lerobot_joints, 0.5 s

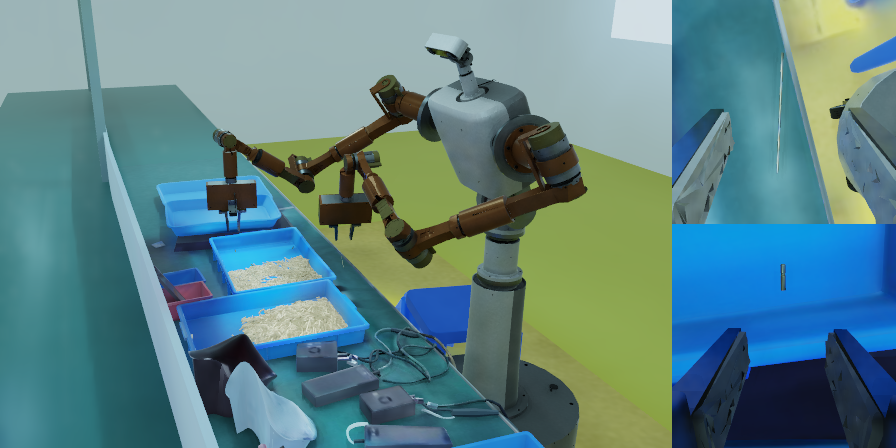R joints 163 -62 -87 -72 27 124 -73, 571 -439 83, 1 1 -100, 99 -17 1, 26. L joints 3 115 -28 -68 -54 84 8, 273 -222 93, -10 -37 -93, -97 23 1, 36. Camera 976 1612 848, -33 -88 -34, -94 35 0
{"right_j1.pos": 163.3, "right_j2.pos": -62.1, "right_j3.pos": -86.8, "right_j4.pos": -72.2, "right_j5.pos": 26.7, "right_j6.pos": 123.6, "right_j7.pos": -72.6, "right_grip.pos": 31, "left_j1.pos": 2.5, "left_j2.pos": 114.9, "left_j3.pos": -27.5, "left_j4.pos": -68.2, "left_j5.pos": -53.6, "left_j6.pos": 84.4, "left_j7.pos": 7.9, "left_grip.pos": 43}

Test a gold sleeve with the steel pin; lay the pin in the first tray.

{"right_j1.pos": 163.2, "right_j2.pos": -62.3, "right_j3.pos": -86.4, "right_j4.pos": -72.2, "right_j5.pos": 26.1, "right_j6.pos": 123.7, "right_j7.pos": -72.9, "right_grip.pos": 29, "left_j1.pos": 0.0, "left_j2.pos": 115.2, "left_j3.pos": -25.0, "left_j4.pos": -65.5, "left_j5.pos": -57.0, "left_j6.pos": 82.6, "left_j7.pos": 9.2, "left_grip.pos": 44}
